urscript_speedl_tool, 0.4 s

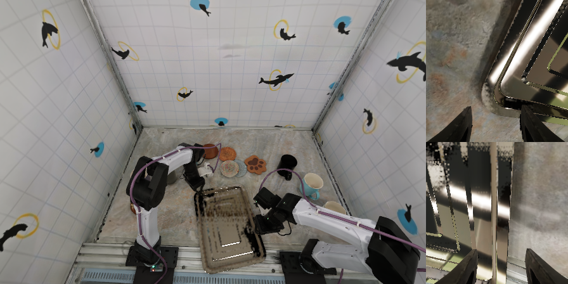R 188 817 223, -24 97 -7, 95 24 19, 41. L -88 818 409, 14 96 -23, 57 -27 -78, 40. Camera 864, -1 75 66, 100 1 0

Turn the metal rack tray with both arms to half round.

speedl(in_tool([0.002, 0.007, 0.058, 0.00, 0.00, 0.03]), a=5) # right
rq_move(149) # right
speedl(in_tool([0.006, -0.012, 0.048, 0.03, 0.00, 0.02]), a=5) # left
rq_move(149) # left
